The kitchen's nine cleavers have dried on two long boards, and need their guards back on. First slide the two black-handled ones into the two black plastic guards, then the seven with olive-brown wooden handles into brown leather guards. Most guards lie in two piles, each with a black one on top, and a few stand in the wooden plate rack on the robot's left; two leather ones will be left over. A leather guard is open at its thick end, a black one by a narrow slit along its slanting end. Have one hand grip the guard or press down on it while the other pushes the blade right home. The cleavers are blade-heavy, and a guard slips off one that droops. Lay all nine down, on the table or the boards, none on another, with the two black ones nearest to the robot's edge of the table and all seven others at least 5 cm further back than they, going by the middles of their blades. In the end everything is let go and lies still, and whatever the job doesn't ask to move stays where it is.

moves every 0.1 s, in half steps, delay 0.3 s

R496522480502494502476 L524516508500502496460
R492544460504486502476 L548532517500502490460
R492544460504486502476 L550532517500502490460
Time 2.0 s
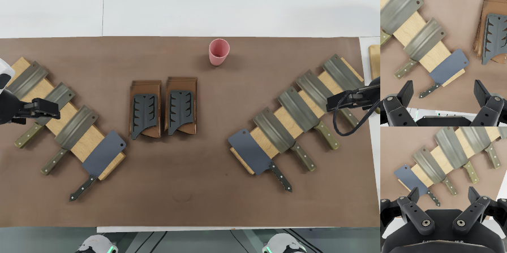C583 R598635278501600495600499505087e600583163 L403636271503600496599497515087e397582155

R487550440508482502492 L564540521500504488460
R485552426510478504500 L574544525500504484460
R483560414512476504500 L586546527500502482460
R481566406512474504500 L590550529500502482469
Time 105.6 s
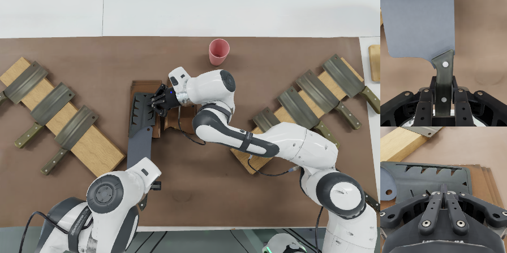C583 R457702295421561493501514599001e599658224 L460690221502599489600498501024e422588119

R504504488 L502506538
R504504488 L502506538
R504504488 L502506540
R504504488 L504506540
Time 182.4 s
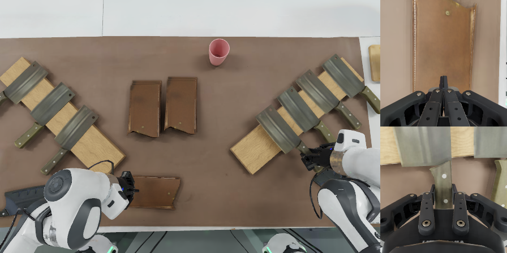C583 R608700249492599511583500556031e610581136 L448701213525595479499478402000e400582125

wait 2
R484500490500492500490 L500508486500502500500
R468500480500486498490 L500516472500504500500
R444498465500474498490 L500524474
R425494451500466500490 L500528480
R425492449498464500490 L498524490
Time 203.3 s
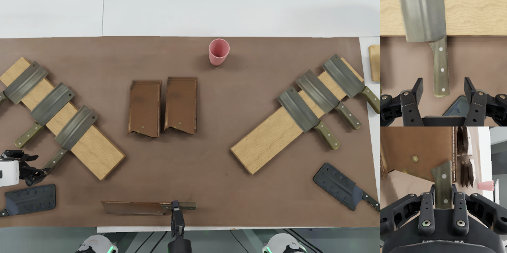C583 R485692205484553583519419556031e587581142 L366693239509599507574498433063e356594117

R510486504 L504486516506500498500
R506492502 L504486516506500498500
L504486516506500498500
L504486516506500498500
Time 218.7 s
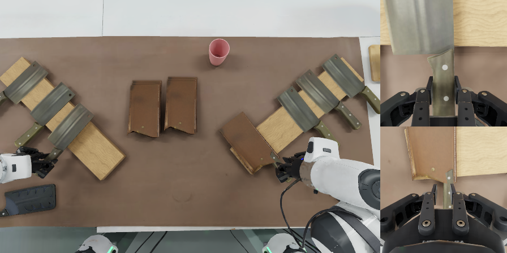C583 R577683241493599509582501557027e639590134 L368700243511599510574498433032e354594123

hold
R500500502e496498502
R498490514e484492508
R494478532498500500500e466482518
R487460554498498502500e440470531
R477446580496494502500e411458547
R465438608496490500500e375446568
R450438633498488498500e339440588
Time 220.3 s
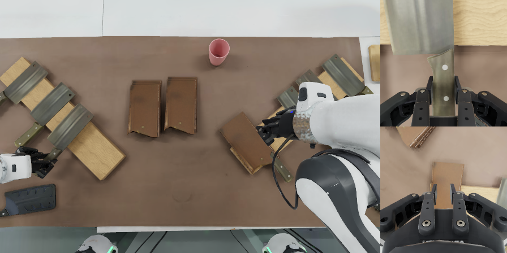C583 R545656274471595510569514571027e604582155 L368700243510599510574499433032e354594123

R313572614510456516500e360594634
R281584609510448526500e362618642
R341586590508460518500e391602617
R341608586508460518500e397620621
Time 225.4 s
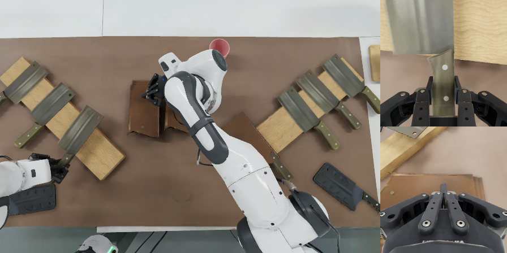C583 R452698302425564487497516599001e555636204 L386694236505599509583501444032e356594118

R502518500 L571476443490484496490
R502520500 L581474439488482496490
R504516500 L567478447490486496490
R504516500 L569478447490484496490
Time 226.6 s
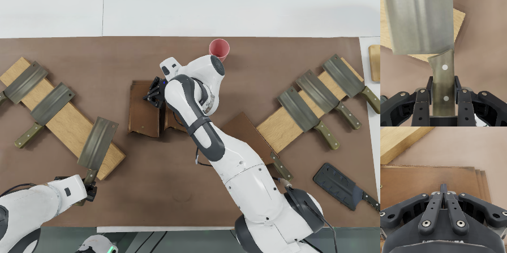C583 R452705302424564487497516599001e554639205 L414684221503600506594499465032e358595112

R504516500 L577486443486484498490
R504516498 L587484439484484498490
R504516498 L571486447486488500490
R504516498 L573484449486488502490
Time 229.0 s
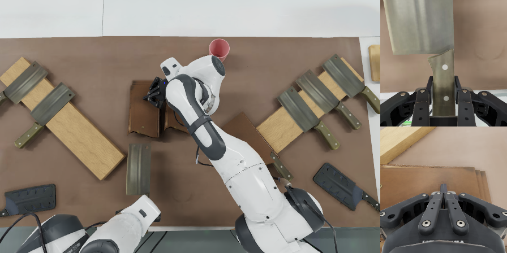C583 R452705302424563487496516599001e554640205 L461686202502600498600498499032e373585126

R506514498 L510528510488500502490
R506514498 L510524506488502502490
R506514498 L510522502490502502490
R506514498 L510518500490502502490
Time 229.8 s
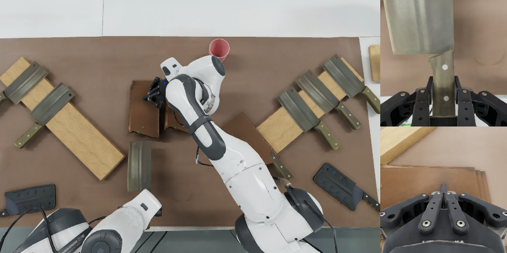C583 R452705302424563487496516599001e554640205 L461687204502600497600498500032e376584128

R506514498 L508518498490502502490
R506514498 L508518498490502502490
R506514498 L508518498490502502490
R506514498 L508518498490502502490
R506514498 L508516496490502502490
R506514498 L506512498492502500490
R506514498 L504506498
R506514498 L504502496
R506514498 L502498494
R506514498 L502498492
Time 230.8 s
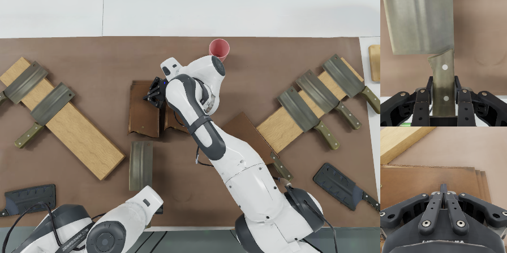C583 R452705302424563487496516599001e554640205 L462690204502600494600498500032e378583130

R506514498 L502498492
R506514498 L502498492
R506514498 L502498492
R506514498 L500498494
R506514498 L498498496
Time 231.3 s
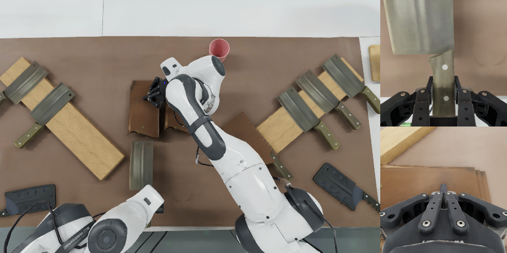C583 R452705302424563487496516599001e554640205 L462690204502600493600498500032e379583130

R506514498 L498498496
R506514498 L498498496
R502514500 L498502500
R500514500 L498506502
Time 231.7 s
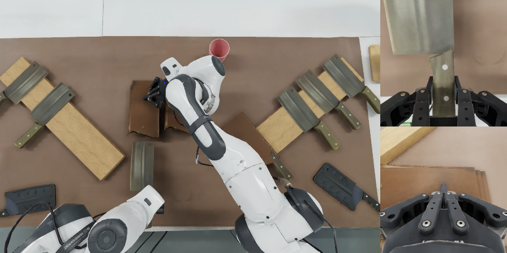C583 R452705302424563487496516599001e554640205 L462690204502600493600498499032e379583130

R500514500 L498508508500500502490
R500514500 L500512514
R500514500 L500514522
R500514500 L500514530
R500514500 L502512534
R500514500 L500512538
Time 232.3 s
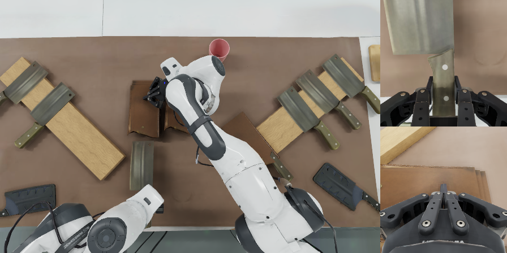C583 R452705302424563487496516599001e554640205 L462690205502600493600498499032e380583131

R500514500 L500512538
R500514500 L500512540
R500514500 L500512540
R500514500 L501512542
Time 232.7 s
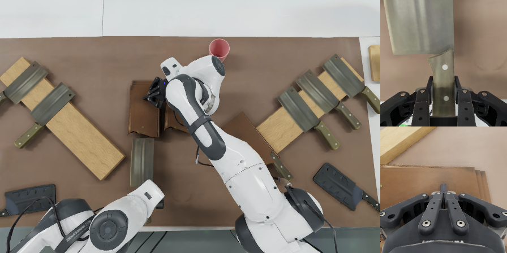C583 R452705302424563487496516599001e554640205 L462691208502600493600498499032e382582133

R500514500 L499512542
R500514500 L498512540
R500514500 L498512536
R500514500 L498512530
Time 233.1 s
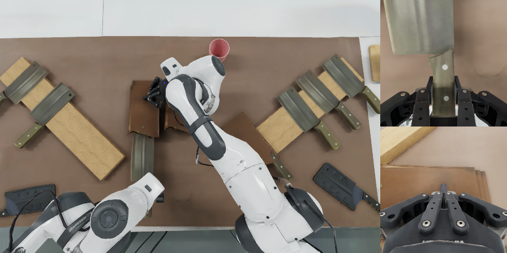C583 R452705302424563487496516599001e554640205 L462692213502600492600498500032e385581136

R500514500 L498510528
R500514500 L498510528
R500514500 L496510530
R500514500 L496510526
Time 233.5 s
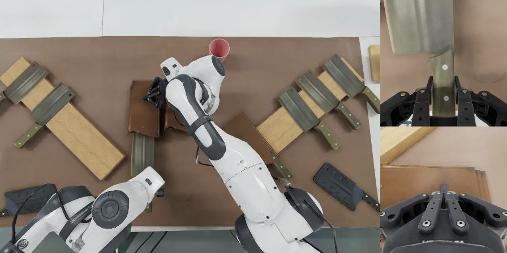C583 R452705302424563487496516599001e554640205 L462693216502600492600498500032e387581138

R500514500 L496510522
R500514500 L498508516
R500514500 L498508512
R500514500 L498508512
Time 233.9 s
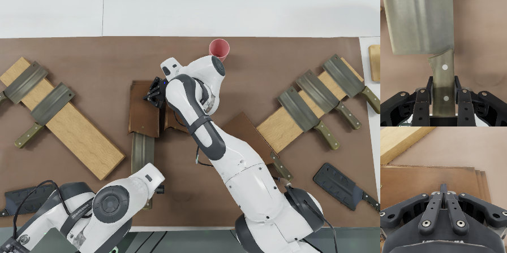C583 R452705302424563487496516599001e554640205 L462694218502600492600498500032e388581139

R500514500 L496508510
R500514500 L496508510
R500514500 L496508510
R500514500 L496508510
R500514500 L496508510
R500514500 L496508510
R500514500 L498506508
R500514500 L498506504
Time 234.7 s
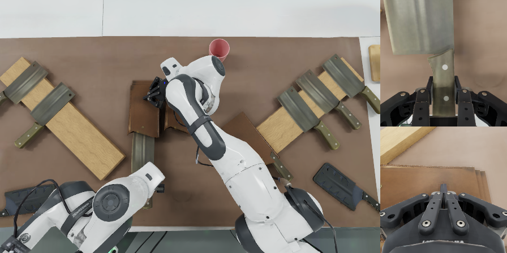C583 R452705302424563487496516599001e554640205 L462694219502600492600498500032e389581139

R500514500 L498504502
R500514500 L498504502
R500514500 L498504502
R500514500 L498504502
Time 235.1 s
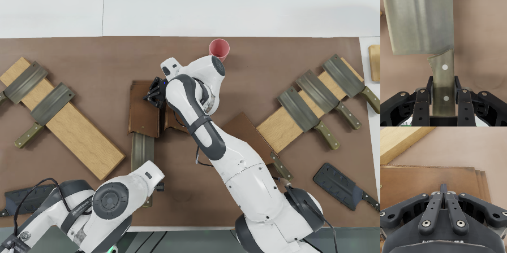C583 R452705302424563487496516599001e554640205 L462694220503600493600497500032e389581140

R500514500 L498504502
R500514500 L498504502
R500514500 L498504502
R500514500 L498504500
R500514500
R500514500
R500514500
R500514500
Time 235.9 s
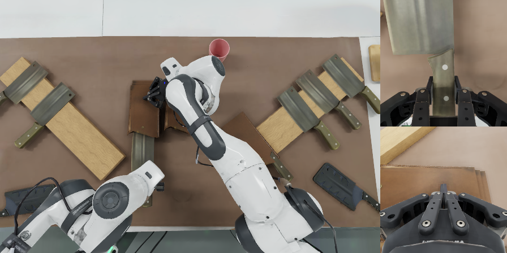C583 R452705302424563487496516599001e554640205 L461694220502600493600498499032e389581140

R500514500 L500504518
R500514500 L498508534
R500514500 L497512560
R500514500 L497516578
R500514500 L497516588
R500514500 L499514592
R500514500 L501512592
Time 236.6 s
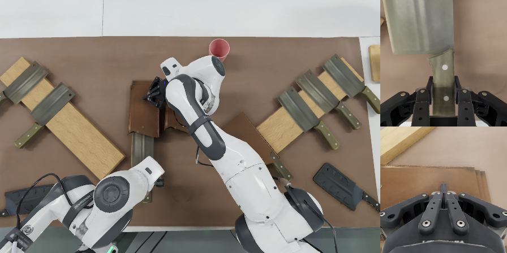C583 R452705302424563487496516599001e554640205 L461697227502600493600498500032e393581145

R500514500 L503510592
R500514498 L503508588
R500514498 L505508584498498494490
R500514498 L507502560498496494490
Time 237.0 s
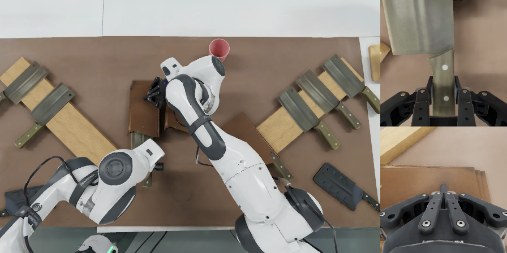C583 R452705303424563487496516599001e554640205 L459700241499600494600501499032e401582153

R500514498 L507502552498496492490
R502514498 L509500546498496492490
R502514498 L506498536498498492490
R502514498 L506498534496498492490
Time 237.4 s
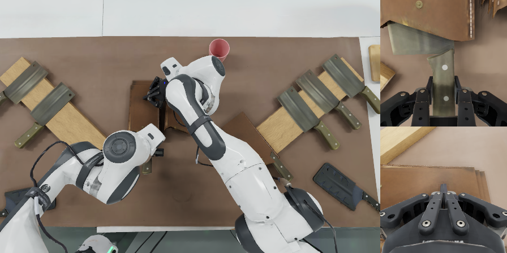C583 R452705303423563487496516599001e554640205 L459701249498600495600502499032e406584158

R502514498 L506498532496498492490
R502514498 L506498524496498492490
R502514496 L506498526496496492490
R502512496 L504500528498496492490
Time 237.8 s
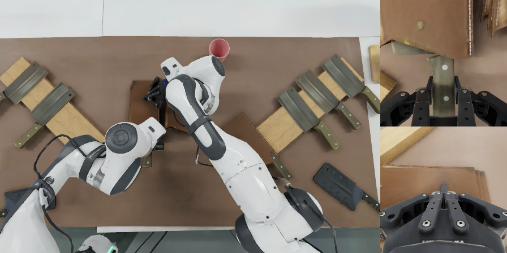C583 R452705303423563487496516599001e554640205 L459702254498600495600502498032e409585161

R502514496 L504502528496496492490
R502514496 L504502526496496492490
R502514496 L504502524496496492490
R502514496 L504502522496496492490
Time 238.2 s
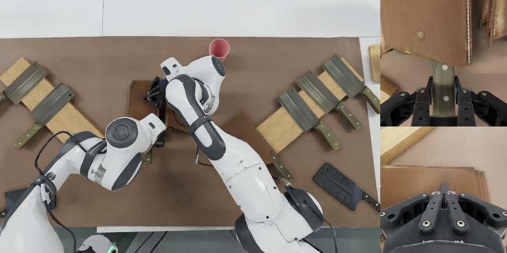C583 R452705303423563487496516599001e554640205 L459702257498600495600502498032e411586163

R502514496 L504500514496496492490
R502514496 L504498510496496492490
R502512496 L504498508496498492490
R502512496 L504498508496498492490
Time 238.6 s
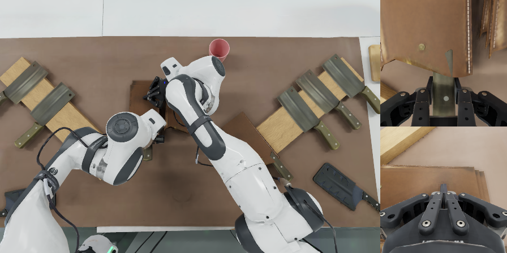C583 R452705303423563487497516599001e554640205 L459703260498600495600502499032e412586165

R502512496 L504498508496498492490
R502512496 L504498508496498492490
R502512496 L504498508496498492490
R502512496 L502500508496498492490
R502512496 L502500506
R502512496 L500500506
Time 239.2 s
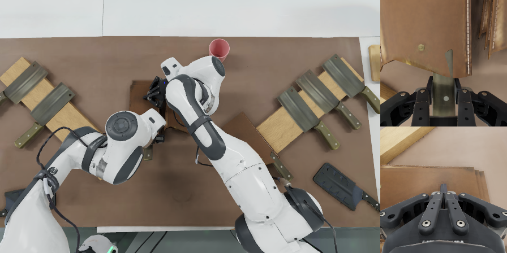C583 R452706303423563488497516599001e554640205 L459703260499600494600500499032e412587165

R502512496 L500500506
R502512494 L500500506
R502512494 L500500506
R502512494 L500500506
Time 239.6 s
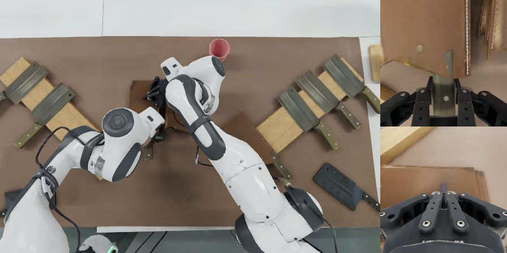C583 R452706303423563488497515599001e554640205 L459703260502600493600498499032e412587165

R502512494 L500500506
R502512494 L500500506
R502512494 L500500506
R502512494 L500500506
R502498496 L500500504
R502484496 L500500502
R502468498500500498500
R500454498
R512442500
R522428500
R552424497498502498500 L504496498500498492490
R578422493496504494500 L506488496500496484490
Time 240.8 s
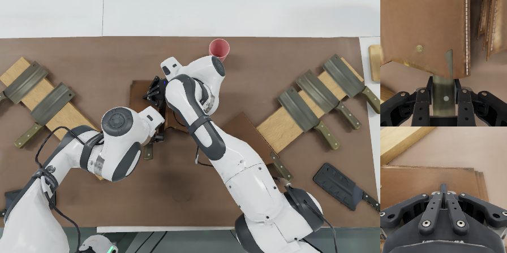C583 R452705303423563488497515599001e554639205 L459702261502600493600498499032e412587166

R600426483494506492500 L506482496500496478490
R612436469494508490540 L504478494502496474490
R615448457492510488540 L504472488502496472490
R615458449492510486540 L504468484502496470490
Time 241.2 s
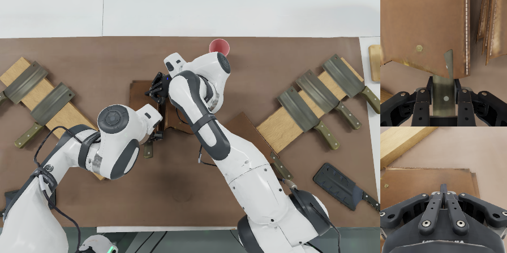C583 R458699307423564491500514599001e556633204 L460702263507600493600493501032e412587166

R589464449494508488540 L502470476502496476490
R587466451496510488536 L500468472502496476490
R591468451496512488523 L502466472502496474490
R603468453496514486511 L502462472502496470490
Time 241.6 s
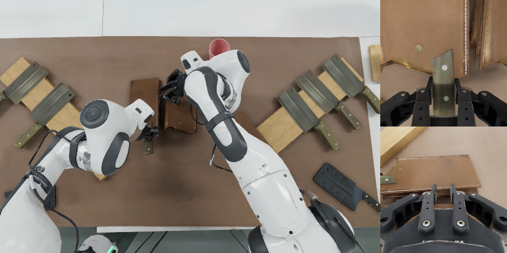C583 R474696304426567493507517598046e560620199 L460700266521598494598479504032e410586166

R585466455496510490500 L500466470502496474490
R589464455496510490500 L500464470502496474490
R593464455496512490500 L502464470502496472490
R601464455496514488500 L502460472502496470490
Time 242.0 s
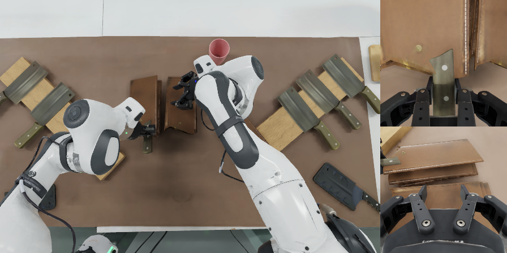C583 R485696302430571497514518597064e563612194 L459698267532595495595468507032e408586165

R583464457496512490500 L502464470502496476490
R583462455494512490500 L502464470502496476490
R587462455494514490500 L504462470502496474490
R597464455492516488500 L504462470502496472490
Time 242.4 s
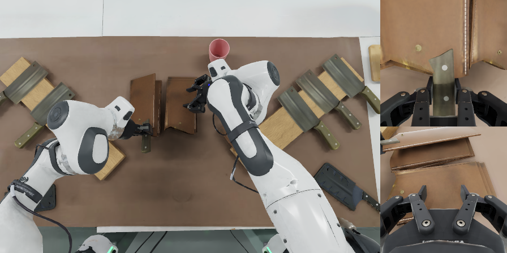C583 R496696300433575500519517597064e566606190 L459696267542591497590458508032e406585164

R579462457492514492500 L502464470502498476490
R579460457492516492500 L502464468500498476490
R585462457492516492500 L504460468500498474490
R595464455492518490500 L504458466500498470490
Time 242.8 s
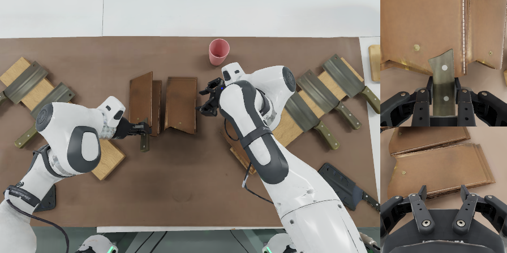C583 R509696297438578502525517595064e569600186 L458694268551586499586449510032e404585163

R575464457494516494500 L504460466500498474490
R577462455494516494500 L502460464500498476490
R581462455494516492500 L504460464500498474490
R591464453492518492500 L506458464500498472490
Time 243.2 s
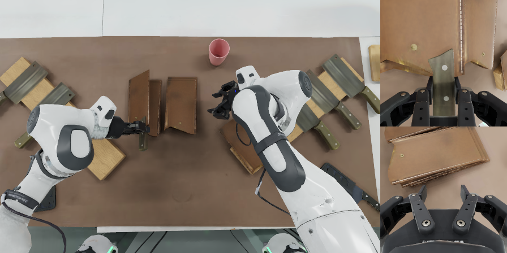C583 R521695295442582505532517593064e574596182 L457692269560580501580441512032e403585163

R572462459492516494500 L506462464500500476490
R573462457494516496500 L506462464500500476490
R579464457494516494500 L508462464500498476490
R589466455494518492500 L508462466500498474490
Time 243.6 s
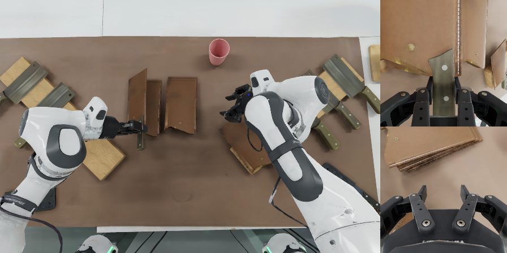C583 R533695292447585507539516591064e578592178 L456691270566575503574434513032e402584163

R569466457494516496500 L508464464500500478490
R569464457494516498500 L508462464500500476490
R575464457494516496500 L508462464500500474490
R587466455494518494500 L508460466500500472490
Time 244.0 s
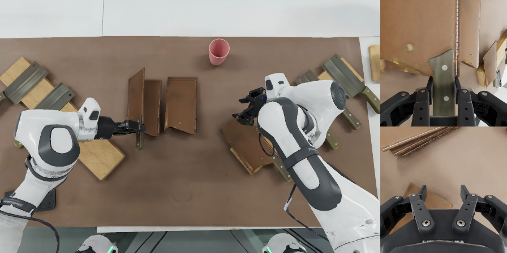C583 R546694289453588510546515587064e584588174 L455689270573569505568428514032e401584163

R568466459494516498500 L508464466498500478490
R567466457494516498500 L510466466498500478490
R573468457494518496500 L512466468500500478490
R585468457494520496500 L512466468500500476490
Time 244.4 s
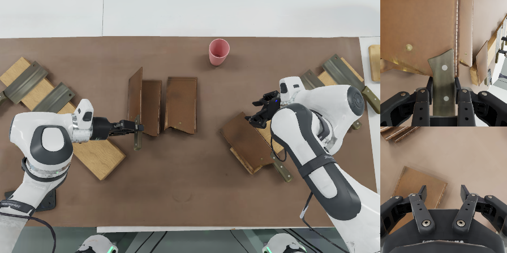C583 R557694287458590511552514585064e588586171 L453688270577563506562423515032e400584163

R566468461496516498500 L512468468500500480490
R570468461496516500500 L512468470504502484490
R576468461496518498500 L516466472510502488490
R588470459496520496500 L518464472514502490490
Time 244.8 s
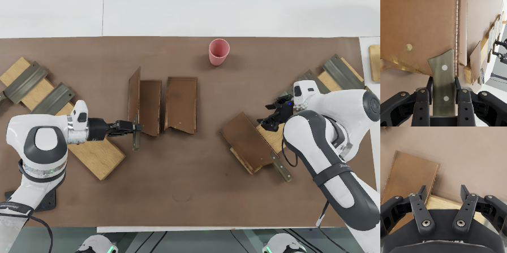C583 R570693284465593511558512581064e594584167 L452687270581558508556419515032e399584163

R570470463496516500500 L516464470512502490490
R570470461498516500500 L516460470514502492490
R576472461498518498500 L518456468518502492490
R586472461496520496500 L520454470522500492490
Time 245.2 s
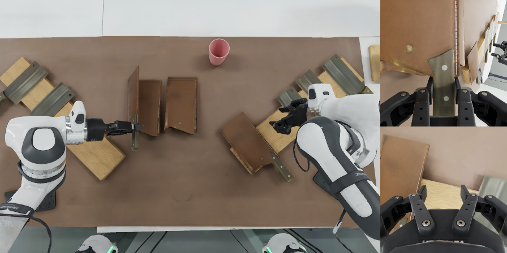C583 R582693281470595512563510577064e599583164 L452686271582556510556417510032e399584163

R566472465498516500500 L522456466520500492490
R568472463498518500500 L524456464520502492490
R574474461498518498500 L524456464520502492490
R586474459496520496500 L524454466522502492490
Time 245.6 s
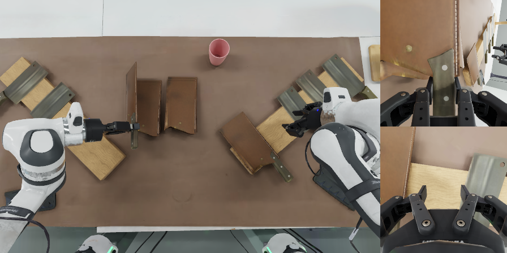C583 R592692279475596513568508573064e603582161 L451685272582556515556417504032e398584161

R568474463498516500500 L524458466518502492490
R570474463498518500500 L524458464518502492490
R574474461496518498500 L524460466518502492490
R583474457496520496500 L524458466518502492490
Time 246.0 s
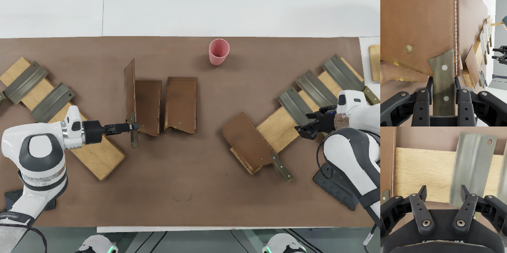C583 R604692277481597513573505568064e607582158 L451683272582554519556417496032e396583158

R589474455496520496500 L524462466514502492490
R591474455496520496500 L524464464510502492490
R575474457496518498500 L524466464506502492490
R568480459496518498500 L524466466504502492490
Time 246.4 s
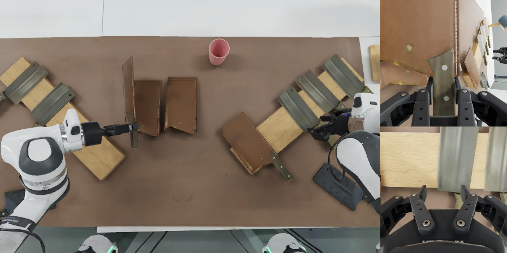C583 R617691274487598513577502563064e609581156 L451682272582553523556418490032e395583157

R558484463496518498500 L524466466504502492490
R552488465498516498500 L524468466504502492490
R536498470498514500500 L524468466504502492490
R524506476498512502500 L524468466502502492490
